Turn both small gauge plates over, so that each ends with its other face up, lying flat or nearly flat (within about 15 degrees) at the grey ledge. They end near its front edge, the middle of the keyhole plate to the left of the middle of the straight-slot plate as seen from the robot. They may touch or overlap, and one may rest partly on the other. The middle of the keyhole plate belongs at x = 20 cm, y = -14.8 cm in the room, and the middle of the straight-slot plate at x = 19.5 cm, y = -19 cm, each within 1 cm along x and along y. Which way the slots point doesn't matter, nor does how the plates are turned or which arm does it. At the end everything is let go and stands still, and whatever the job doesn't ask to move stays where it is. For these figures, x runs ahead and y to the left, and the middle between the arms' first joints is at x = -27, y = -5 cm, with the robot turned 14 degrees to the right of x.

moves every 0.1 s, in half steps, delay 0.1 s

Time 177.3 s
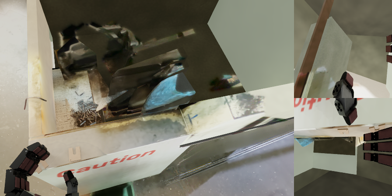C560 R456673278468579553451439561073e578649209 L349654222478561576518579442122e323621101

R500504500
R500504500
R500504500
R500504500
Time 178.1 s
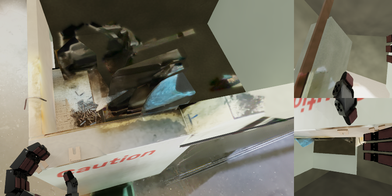C560 R455673278468579553451438561073e578649209 L349654222478561576518579442122e323621101

R500502500
R500504500
R511502501500496500500
R521502504500492500500
R523502507500490500500
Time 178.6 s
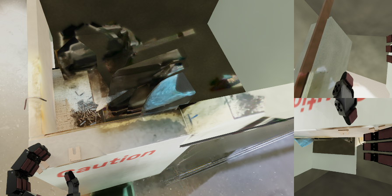C560 R457673278466578552449438560073e581649213 L349654222478561576518579442122e323621101

R513502505
R513502505501496498500
R517500502500494500500
R516502504500494500500
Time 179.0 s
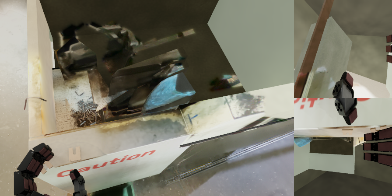C560 R461673279464578550446438557073e588649220 L349654222478561576518579442122e323621101

R513502505501494498500
R514500503500494500500
R514502503
R508502502501498498500
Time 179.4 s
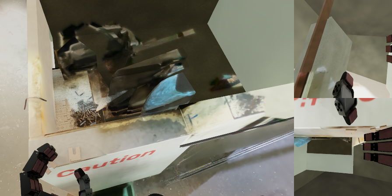C560 R464673280462578549444438555073e593648225 L349654222478561576518579442122e323621101

R506500501500496500500
R508502502
R510502503501496498500
R508500502
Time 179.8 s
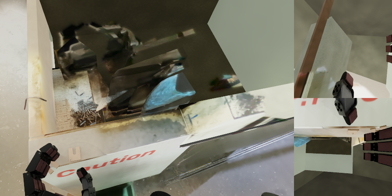C560 R465673280461578548442438553073e596647228 L349654222478561576518579442122e323621101

R507500504
R506502501500498500500
R506502501500496500500
R506502501
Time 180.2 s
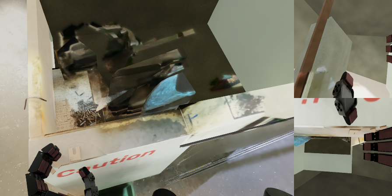C560 R466673280460578548441438552073e598646230 L349654222478561576518579442122e323621101

R504502500
R504502500498498499500
R506500501
R505500503500498500500
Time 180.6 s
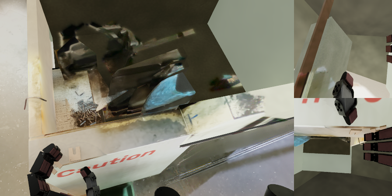C560 R467673280460578547440438551073e599645232 L349654222478561576518579442122e323621101

R504502500
R504502500500498500500
R504502500
R506502501500498500500
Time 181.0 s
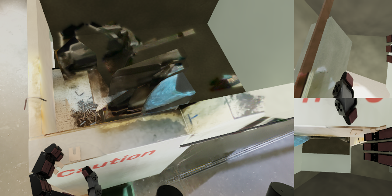C560 R468673281459578547440438550073e601645234 L349654222478561576518579442122e323621101

R506502501
hold
hold
hold
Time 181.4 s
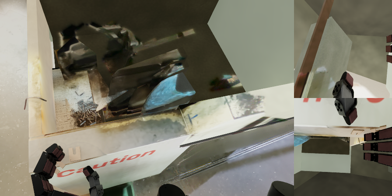C560 R469673281458578546439438550073e602644235 L349654222478561576518579442122e323621101

hold
R500488500
R500474500
R500482500
R500496500
hold
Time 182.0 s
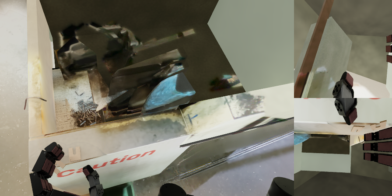C560 R469670281458578546439438550073e602644236 L349654222478561576518579442122e323621101

hold
R495500488500500500494
R491502478499502502494
R489502474501502503500
R489502474502504501500
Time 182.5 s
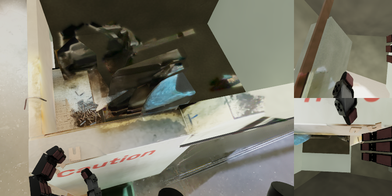C560 R468670277458578547440437550066e601646232 L349654222478561576518579442122e323621101

R490502475
R490502472501502503500
R491502478e490514454
R493504478499504502500
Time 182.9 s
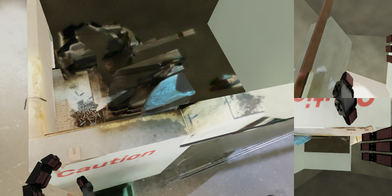C560 R465670272458576549442436550066e598649223 L349654222478561576518579442122e323621101

R492506476496506503500
R490504472
R489504474501502503500
R490502475
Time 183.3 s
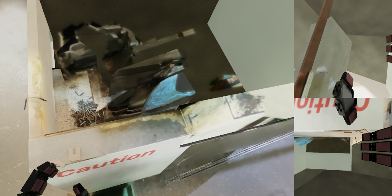C560 R463671267458576550444435552067e595651213 L349654222478561576518579442122e323621101

R491502473499504502500
R491502478
R497510485500502500495
R501516489502502501495
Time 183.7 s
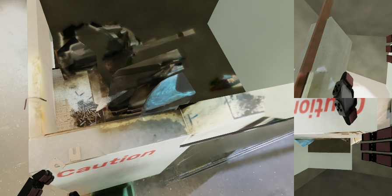C560 R462672262459575552446434553061e592652205 L349654222478561576518579442122e323621101

R503518490
R504516493
R502514496
R500514500
